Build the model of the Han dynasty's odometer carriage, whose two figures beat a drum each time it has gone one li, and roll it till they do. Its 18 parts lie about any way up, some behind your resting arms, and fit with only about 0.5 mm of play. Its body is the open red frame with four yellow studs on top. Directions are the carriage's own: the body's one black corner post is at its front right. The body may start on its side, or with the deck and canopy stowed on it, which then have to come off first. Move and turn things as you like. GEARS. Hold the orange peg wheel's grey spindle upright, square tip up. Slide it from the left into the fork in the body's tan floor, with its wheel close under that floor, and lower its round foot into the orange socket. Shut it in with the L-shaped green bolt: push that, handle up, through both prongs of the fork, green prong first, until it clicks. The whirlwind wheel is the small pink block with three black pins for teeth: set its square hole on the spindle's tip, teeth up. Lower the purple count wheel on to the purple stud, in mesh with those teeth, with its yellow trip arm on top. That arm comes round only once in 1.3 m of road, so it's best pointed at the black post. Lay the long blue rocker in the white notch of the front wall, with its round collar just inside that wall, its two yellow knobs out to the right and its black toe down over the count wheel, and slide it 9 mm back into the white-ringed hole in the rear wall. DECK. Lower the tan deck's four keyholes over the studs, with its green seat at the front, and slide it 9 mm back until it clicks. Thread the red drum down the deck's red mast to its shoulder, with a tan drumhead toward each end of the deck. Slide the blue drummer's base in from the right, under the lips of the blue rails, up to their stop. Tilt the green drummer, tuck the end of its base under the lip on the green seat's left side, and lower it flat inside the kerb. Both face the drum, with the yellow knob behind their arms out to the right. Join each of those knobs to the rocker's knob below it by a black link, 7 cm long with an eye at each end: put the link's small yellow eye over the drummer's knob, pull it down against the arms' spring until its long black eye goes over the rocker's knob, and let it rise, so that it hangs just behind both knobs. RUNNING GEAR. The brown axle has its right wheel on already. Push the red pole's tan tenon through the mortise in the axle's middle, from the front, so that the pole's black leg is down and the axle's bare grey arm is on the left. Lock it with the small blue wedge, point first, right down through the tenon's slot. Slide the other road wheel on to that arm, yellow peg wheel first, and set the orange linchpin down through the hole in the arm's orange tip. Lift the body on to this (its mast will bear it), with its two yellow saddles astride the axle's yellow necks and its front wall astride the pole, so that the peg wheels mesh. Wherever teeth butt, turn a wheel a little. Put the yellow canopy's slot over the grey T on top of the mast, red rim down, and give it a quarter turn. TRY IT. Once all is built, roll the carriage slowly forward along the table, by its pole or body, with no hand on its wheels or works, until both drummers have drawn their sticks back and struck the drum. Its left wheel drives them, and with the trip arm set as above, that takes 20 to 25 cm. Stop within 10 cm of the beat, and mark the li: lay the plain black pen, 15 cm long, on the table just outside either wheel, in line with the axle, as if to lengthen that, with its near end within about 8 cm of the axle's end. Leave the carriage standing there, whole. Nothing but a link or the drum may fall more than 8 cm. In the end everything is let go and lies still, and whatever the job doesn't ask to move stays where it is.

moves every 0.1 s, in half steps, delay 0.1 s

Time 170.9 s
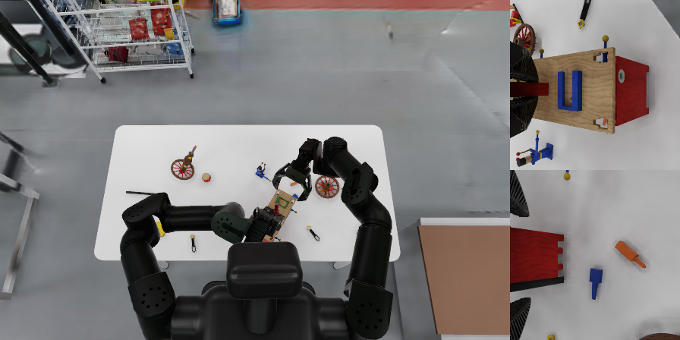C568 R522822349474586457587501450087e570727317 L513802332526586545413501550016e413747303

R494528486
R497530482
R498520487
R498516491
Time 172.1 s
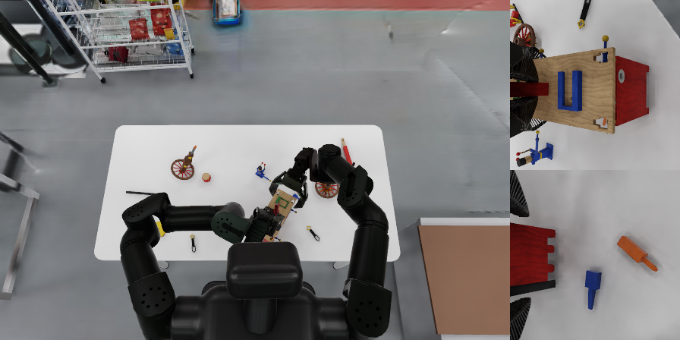C568 R520831345474586456587501450085e568730316 L513802332526586545413501550016e413747303

R502502499501500498460
R502502501500500500460e501510496
R502502501500500500460e501512496
R502502501500500500460
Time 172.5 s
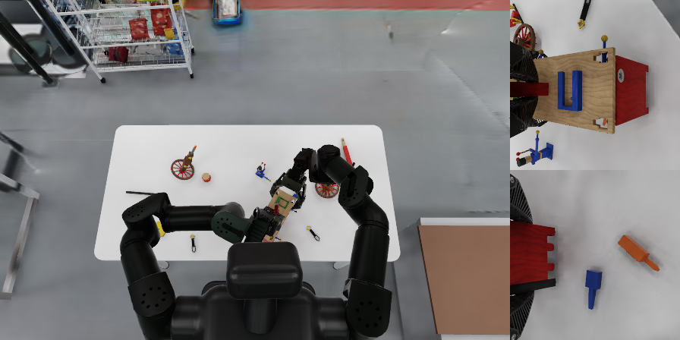C568 R520831345475586456587500450074e569730316 L513802332526586545413501550016e413747303

hold
hold
hold
hold
hold
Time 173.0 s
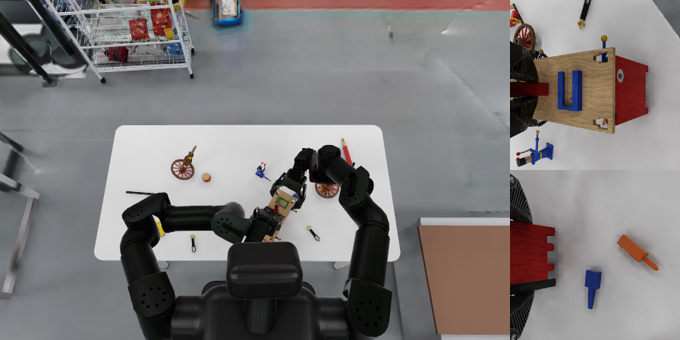C568 R520831345474586456587501450074e569731315 L513802332526586545413501550016e413747303

hold
L500498500
L501498502
L501502502
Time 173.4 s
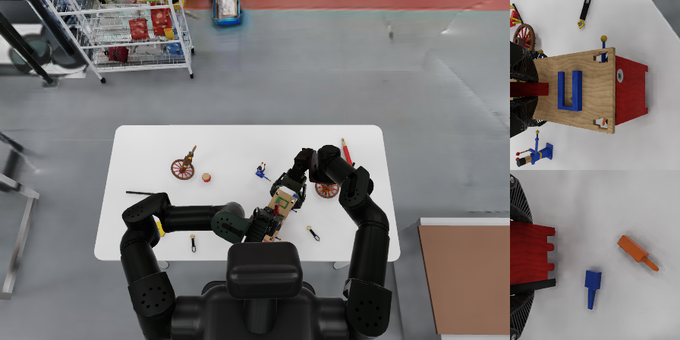C568 R520831345475586456587501450074e569731315 L513802332526586544413501550016e413747303

L501506502
L502510501
L501512496
L501512496
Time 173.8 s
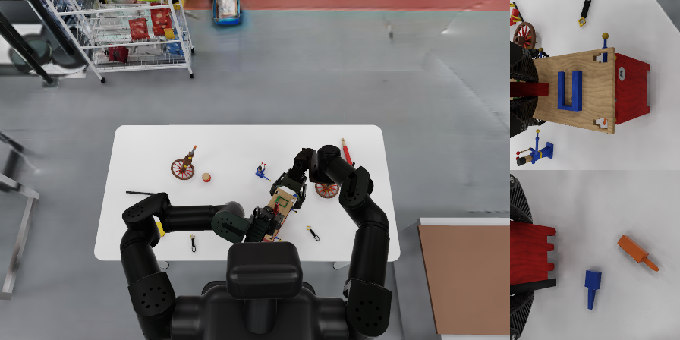C568 R520831345475586456587501450074e569731315 L513803333526585545413501549016e413747303

L501510496
L501510498
L501512498
L501512498
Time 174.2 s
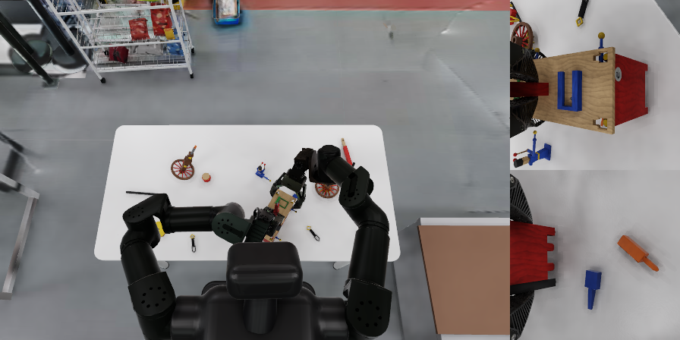C568 R520831345475586456587501450074e569731315 L513804332526585545413501550016e413747303

L501512498
L501512498
L499512498
L499512498
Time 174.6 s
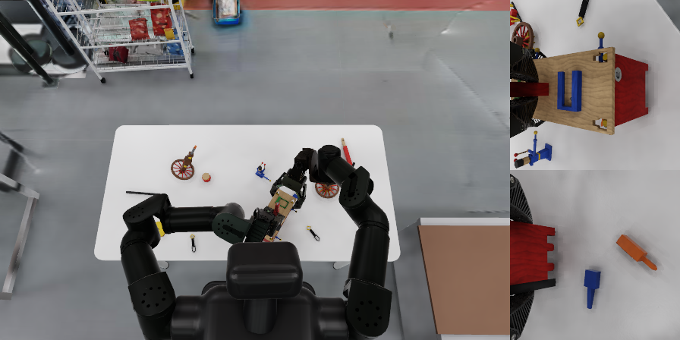C568 R520831345475586457587500450074e569731315 L513804333527585545413501550016e413748302

L501512496
L499512496
L499512498
L499512498
L499512496
L499512496
L499512498
L499510498
L499510496
L499512496
L499506496
L499502496500500500490
L499498496
L499494496501500498490
L501498498
L500504500
L500508500
